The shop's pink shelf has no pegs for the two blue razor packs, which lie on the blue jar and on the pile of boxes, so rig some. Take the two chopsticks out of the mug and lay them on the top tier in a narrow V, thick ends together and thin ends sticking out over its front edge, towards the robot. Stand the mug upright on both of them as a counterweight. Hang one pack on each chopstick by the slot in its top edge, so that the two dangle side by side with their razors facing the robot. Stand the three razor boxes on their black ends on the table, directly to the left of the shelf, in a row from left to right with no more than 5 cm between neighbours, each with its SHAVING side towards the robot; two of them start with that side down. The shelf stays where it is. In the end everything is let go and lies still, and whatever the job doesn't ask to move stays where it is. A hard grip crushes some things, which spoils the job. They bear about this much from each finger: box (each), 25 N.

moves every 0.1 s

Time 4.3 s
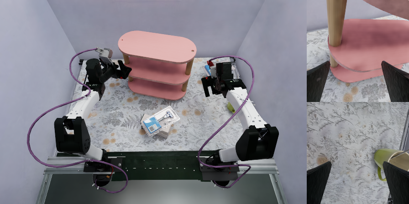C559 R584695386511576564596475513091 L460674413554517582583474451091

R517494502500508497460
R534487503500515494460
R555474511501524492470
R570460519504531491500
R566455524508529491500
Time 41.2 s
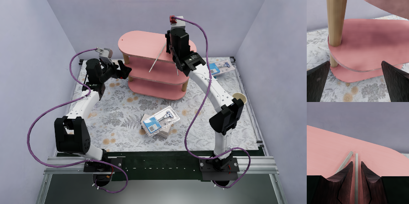C559 R521643426491518598600501509013 L460674413554518582583474451091

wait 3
R501493497
R502487494502500499500
R500476489504498500500
R497466484506495501500
R502463465505487501540
R506462447504479502540
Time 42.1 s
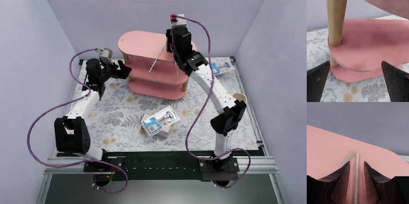C559 R522638422486516598599500514037 L460674413554518582583474451091

R516469431501475501536
R522477426499474500509
R527486433499476499506
R527497440498478498500
R529514452498482497532
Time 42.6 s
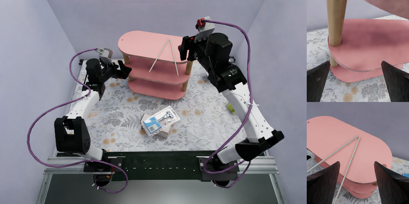C559 R534622393462509592592502538064 L460674413554518582583474451091

R532524461499486497531
R539540470499490497523
R542546475500493498500
R542549477500494498500
R541548477501493499500
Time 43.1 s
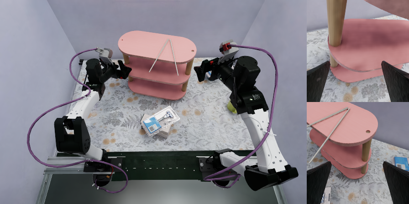C559 R554636378458512590591501542091 L460674413554518582583474451091

R540546476502492499500
R540547476502491498500
R540548476502490497500
R540548476502489497500
R544550477502490497500
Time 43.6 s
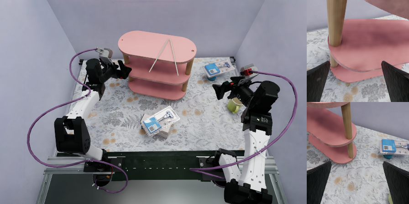C559 R577653367462511592592499539091 L460674413554518582583474451091

R546551477502492497500
R549550480503495496500
R553549484504499496500
R556550492504504496500
R560551500504509496500
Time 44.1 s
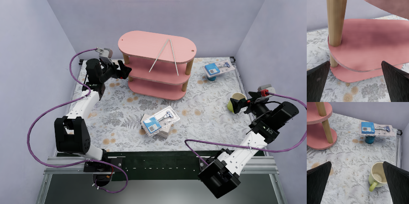C559 R601670359472510596595492529091 L460674413554518582583474451091

R557551508506514495500
R556548514509518494500
R547551518510520495500
R544552521511523498500
R532553519507520502500
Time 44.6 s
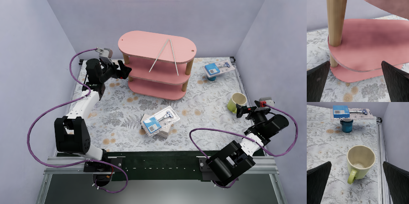C559 R618693363492506599599490509091 L460674413554518582583474451091

R521555516503516505500
R509547510498510507500
R500539504496505508500
R498524501497503507500
R496518499497501506500
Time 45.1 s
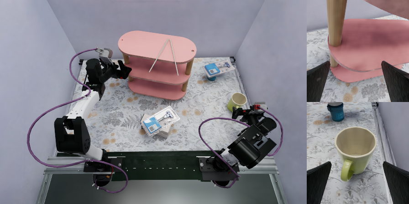C559 R621709367500509600600497500091 L460674413554518582583474451091

R496513498498501505500
R495512498498501505500
R495512498498501505500
R495513498497501506500
R495512498497500505500
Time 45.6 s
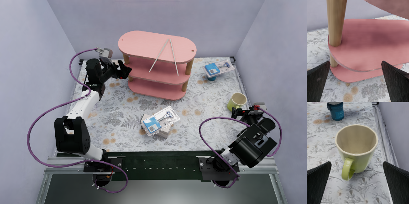C559 R621711367501509600600499499091 L460674413554518582583474451091

R497508499498500504500
R498505499
R499503499
hold
hold
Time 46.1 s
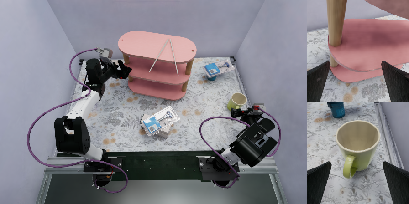C559 R620712366501511599600502499091 L460674413554518582583474451091

hold
R504497506503501496500
R509494512506503493500
R509502518506503494500
R508508520505503495500
R507509521503503497500
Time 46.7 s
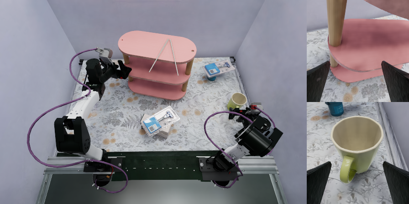C559 R620718370501512599600503499091 L460674413554518582583474451091

R507507522503502497500
R507499525503502497500
R509495527504502496500
R509490526504501496500
R509490523505501495500
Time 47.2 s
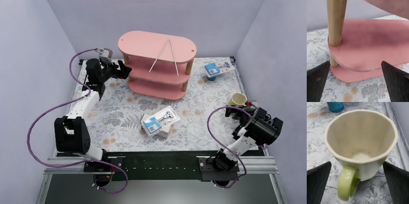C559 R619723377500514599600505499091 L460674413554518582583474451091

R508490518504500496500
R506491514504500496500
R506489511504500497500
R506489509504500497500
R507489508504500497500
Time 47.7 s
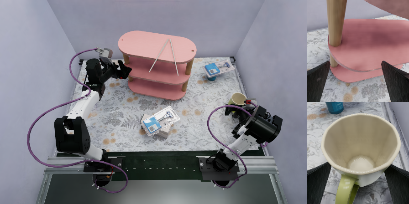C559 R619724379500514599600504499091 L460674413554518582583474451091

R507490508504500496500
R506490508504500496500
R506489508504500496500
R506489507504500496500
R504492505503500497500
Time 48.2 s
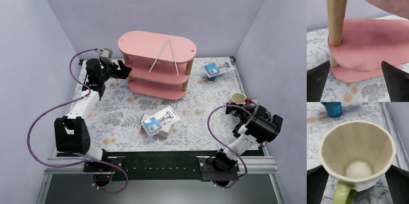C559 R620722381500511599600502500091 L460674413554518582583474451091

R502496502
hold
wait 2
R500502499
R500502499
hold
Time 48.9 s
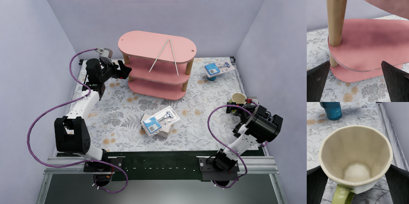C559 R621721381500510600600501500091 L460674413554518582583474451091

R500501499499500501460
R500501500499500501460
R500501500499500501460
R500501500499500500460
R500501500499500500460
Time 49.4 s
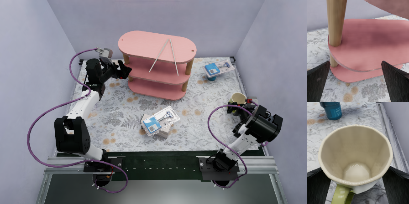C559 R621721381500510600600501499079 L460674413554518582583474451091

R500501500499500501460
hold
hold
hold
hold
hold
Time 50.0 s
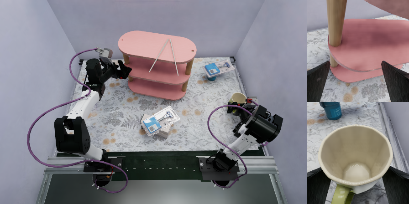C559 R621721382500510599600501500079 L460674413554518582583474451091

hold
hold
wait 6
R496503495495500504490
R493504492489500509490
R492490491489500510490
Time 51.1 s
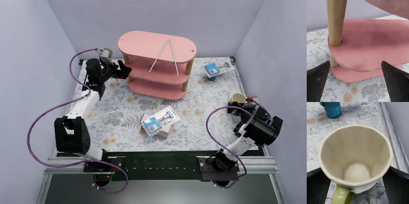C559 R620721380501515599600505498079 L460674413554518582583474451091

R492476492490500509490
R491460495494498505490
R493445500498497502490
R483433501500493500490
R473429499500490500490
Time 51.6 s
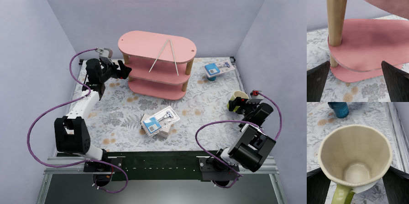C559 R616708377498526596599515498079 L460674413554518582583474451091

R463427496500487499490
R458426494501485499490
R456425495501484499490
R456423495502484498490
R456420496504485498490
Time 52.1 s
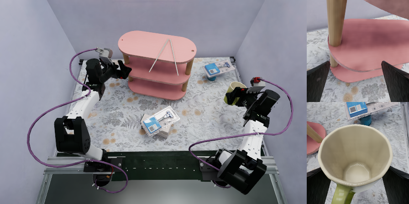C559 R601684375485531594598517510079 L460674413554518582583474451091

R457419495506486497490
R458419495507488497490
R459418496508490496490
R461418497509493496490
R463418498510495496490
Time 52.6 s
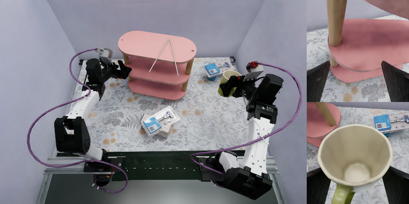C559 R584659372471530591596514525079 L460674413554518582583474451091

R465420498510497497490
R467422500510499498490
R468424502510500498490
R468425502510501498490
R468426502510501498490
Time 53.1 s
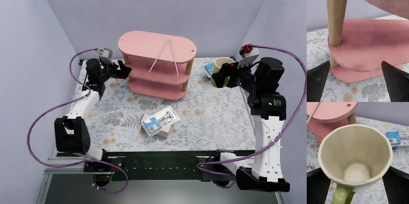C559 R567635369465529589594509534079 L460674413554518582583474451091

R468426501511501499490
R467426500511500499490
R466426500511500500490
R464424507514499502490
R462425513516498505490
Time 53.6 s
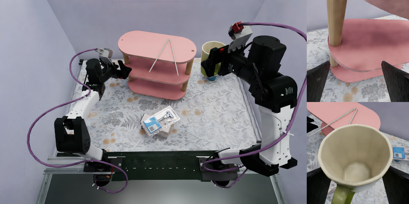C559 R550612366458526587590502543079 L460674413554518582583474451091

R465437527518498507490
R467448537518499509490
R471468545515500508490
R473473549514501508490
R476473545515501509490
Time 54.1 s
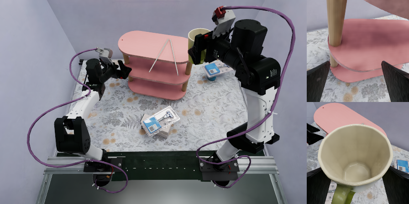C559 R539608376455524586589500546079 L460674413554518582583474451091

R478472541515501509490
R483471532514500509490
R486468526514500509490
R489465519515500509490
R492460513516500510490
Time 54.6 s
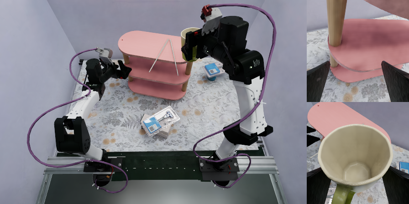C559 R535614385456528585589500546079 L460674413554518582583474451091

R495455509517500510490
R495455508517500510490
R495455508517500510490
R495458508516500510490
R495460509516500510490
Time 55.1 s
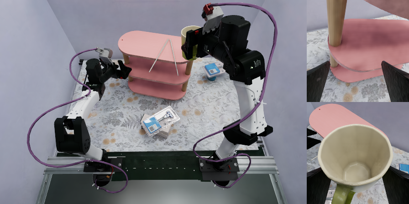C559 R535611385456525586589501545079 L460674413554518582583474451091

R495463509515500509490
R496467507513500507490
R497474505510500506490
R498480503508500504490
R498483503507500503490
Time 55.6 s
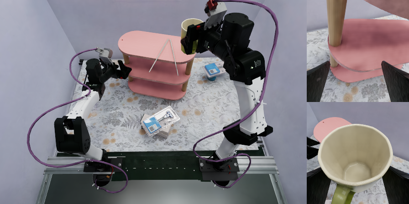C559 R534605387455515588589502545079 L460674413554518582583474451091

R499487502505500502490
R500492501504500501490
R500496500
hold
R501503499
